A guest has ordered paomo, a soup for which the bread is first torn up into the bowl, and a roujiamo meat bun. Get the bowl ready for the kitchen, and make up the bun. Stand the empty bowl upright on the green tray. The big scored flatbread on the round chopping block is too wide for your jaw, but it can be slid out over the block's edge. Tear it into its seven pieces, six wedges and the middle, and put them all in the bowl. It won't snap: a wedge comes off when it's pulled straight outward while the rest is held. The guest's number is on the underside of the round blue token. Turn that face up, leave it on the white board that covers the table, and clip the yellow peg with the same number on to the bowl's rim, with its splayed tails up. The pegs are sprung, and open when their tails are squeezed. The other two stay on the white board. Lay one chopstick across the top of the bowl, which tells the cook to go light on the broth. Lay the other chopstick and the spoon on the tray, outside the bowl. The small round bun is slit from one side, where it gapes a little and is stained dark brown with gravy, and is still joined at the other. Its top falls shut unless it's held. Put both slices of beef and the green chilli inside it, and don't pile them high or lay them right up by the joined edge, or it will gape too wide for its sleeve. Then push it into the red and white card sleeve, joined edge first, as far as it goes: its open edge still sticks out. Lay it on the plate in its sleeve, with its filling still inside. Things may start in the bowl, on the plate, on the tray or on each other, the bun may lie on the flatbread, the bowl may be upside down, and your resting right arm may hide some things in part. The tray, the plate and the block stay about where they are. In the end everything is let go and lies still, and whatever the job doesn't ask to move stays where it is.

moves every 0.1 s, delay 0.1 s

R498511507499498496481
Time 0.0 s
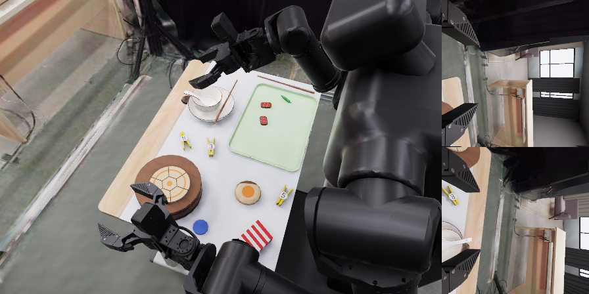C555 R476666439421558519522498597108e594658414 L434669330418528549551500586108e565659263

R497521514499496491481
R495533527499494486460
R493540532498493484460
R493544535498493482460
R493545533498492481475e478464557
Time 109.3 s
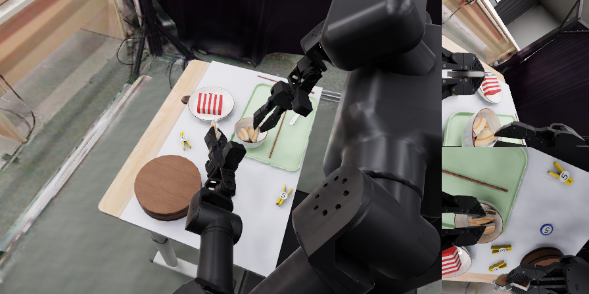C555 R532703415455588486411455509022e616593465 L495692404483520597588546506009e503646263

R448464508497491503510
R441467509496491503508
R441469509497491503506
R445472508497491503500
R457486500498493502500
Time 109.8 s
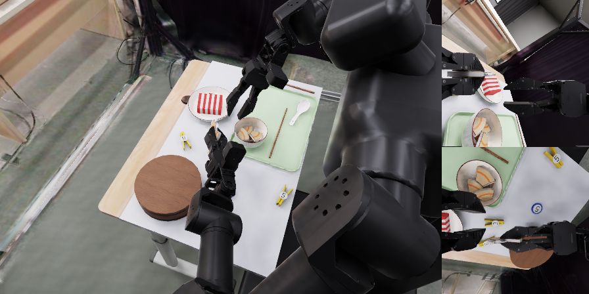C555 R509688417457586471411455498033e609592467 L495692404483520597588546506009e503646263

R466499495499496502500
R479512486
R485520485
R492524483
R493524484
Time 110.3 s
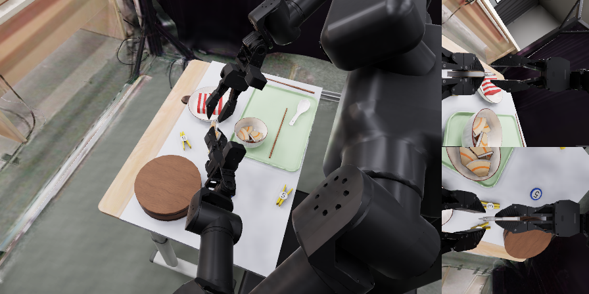C555 R495690413456584467412452494034e593593469 L495692404483520597588546506009e503646263

R497515490500499499466
R501506497500499499466
R501502501500500499476
R500501500500500500492
R500501500500500500492
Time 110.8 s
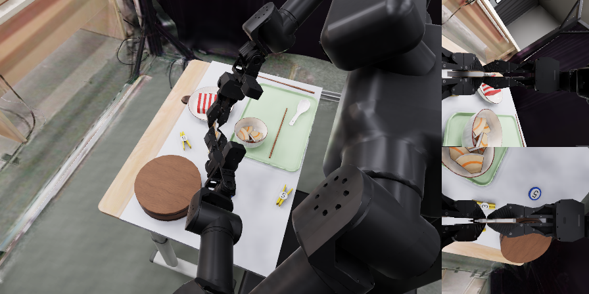C555 R493695409457584467412453494009e587595469 L495692404483520597588546506009e503646263

R500501500500500500492
L501500501500500500514
L501500501500500500513
L502498492500500500511
L503497483500500500505
L503497480
L504497480
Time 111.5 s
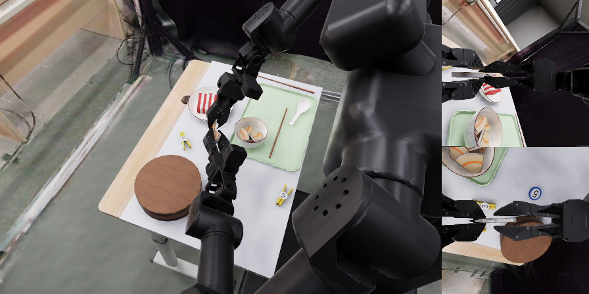C555 R493695410457584467412453494009e587595469 L495691401483520597588546506021e503645260

L503498488500500501479
L501500496499500501479
L500500500499500500487
L500501499500500500492
L500501499500500500492
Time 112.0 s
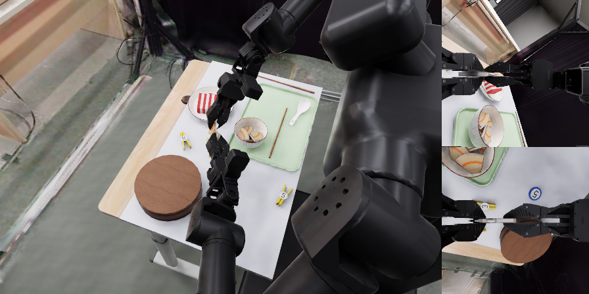C555 R493695410457584467412453494009e587595469 L496690397483520597588547506009e503643256

L500501499500500500492
hold
hold
R499501508
R498502516
R496504523
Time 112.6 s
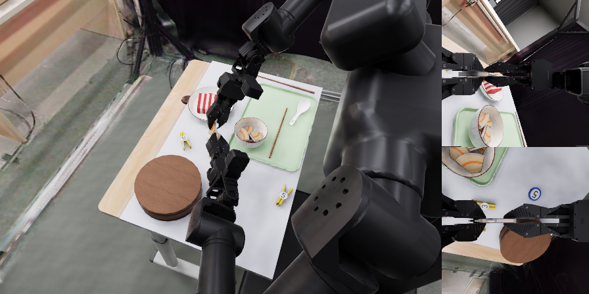C555 R493695410458584465412453493009e587595469 L497690397483519597588547506009e503643256

R495505529
R506500525501501501492
R517497525501501502492
R532496525501502503492
R541494521502502504492
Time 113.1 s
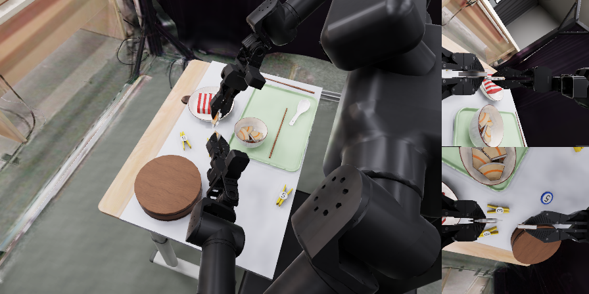C555 R497696422455584468413451493009e596594469 L497690397483520597588547506009e503643256

R547496512502502504492
R548498503501502504492
R548499499500502503492
R546500499501502503492
R534507498501502503492
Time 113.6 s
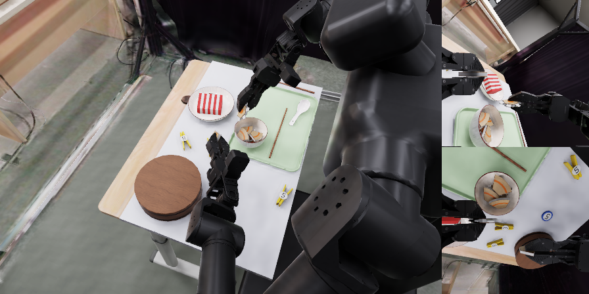C555 R520694427448581472417444493009e620590463 L496690397483520597588547506009e503643256

R523514496
R509520496
R500523498
R496524496
R496523496
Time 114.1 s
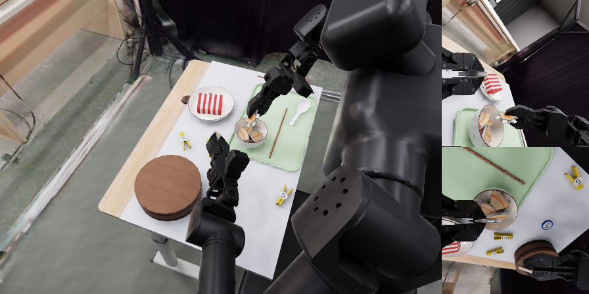C555 R526702426446580473418442494009e622590462 L496690397483520597588547506009e503643256

R499514497500500500514
R501505499500500500514
R501502501500500500512
R500501501500500500505
hold
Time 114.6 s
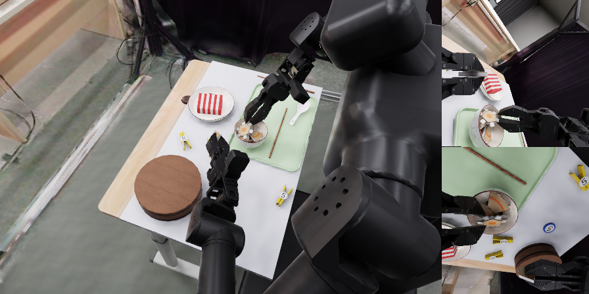C555 R525707425445579473419442494021e617592464 L496690397483520597588547506009e503643256

hold
hold
R504489500500501499500
R508477500501501498500
R511481488503506491507
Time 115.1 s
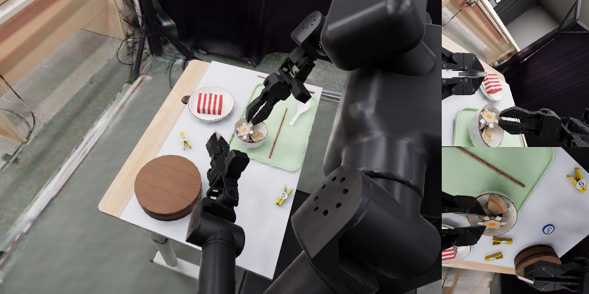C555 R527705425447581474417444494021e618592464 L496690397483520597588547506009e503643256

R515493475505511484507
R518499460505512480512 L505501504497503503492
R522504455504512477509 L511502508494507506492
R525507448501512476515 L520500514491512509492
R528508444500513476512e395539503 L524501518489515511492
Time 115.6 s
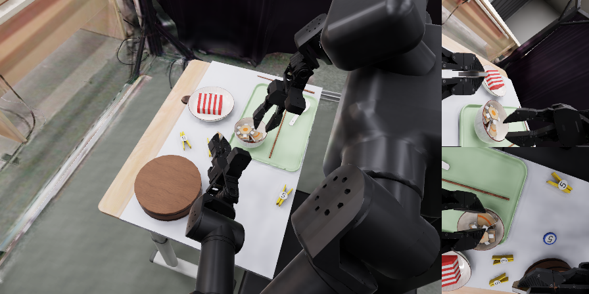C555 R537705414473596491404474512035e609595466 L499693398488526596585552496009e501642258

R527508443491512485511e447532496 L528500521488517513492
R528509438481514492506e494522495 L529501522487518514492
R525509452476513501505 L530500522487518514492
R520509470476512507500 L530502522486519514492
R525511477477512507500 L530502521486519514492
